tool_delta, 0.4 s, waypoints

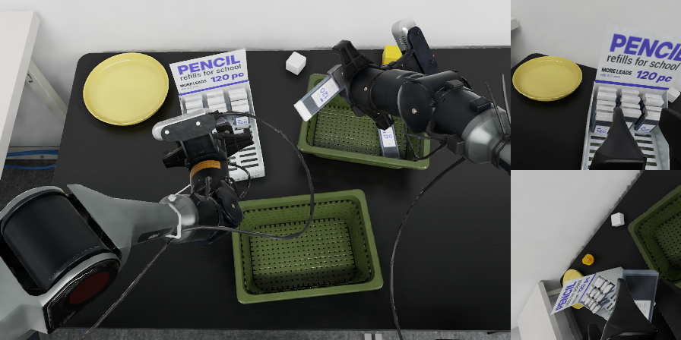R 111 601 427, -33 68 65, 52 71 -48, 31. L -110 679 402, -13 40 91, 97 -14 20, 39. Camera 847, -3 91 42, 100 4 0

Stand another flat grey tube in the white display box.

R485423495564503557490 L585569417487511419537
